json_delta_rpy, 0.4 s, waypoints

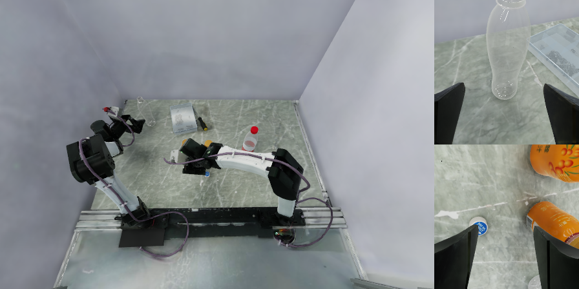R 237 72 96, 34 38 -86, 94 -6 34, 60. L 477 409 136, 93 -36 -4, -36 -93 6, 88. Camera -124 8 855, 52 -3 -85, -2 -100 2

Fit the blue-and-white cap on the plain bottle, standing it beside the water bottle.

{"right": {"position": {"x": -19.8, "y": -36.6, "z": -24.0}, "rotation": {"roll": -18.1, "pitch": 13.4, "yaw": 12.0}, "grip": 0.67}, "left": {"position": {"x": 5.1, "y": -2.2, "z": 6.5}, "rotation": {"roll": 1.6, "pitch": -2.3, "yaw": -1.2}, "grip": 1.00}}
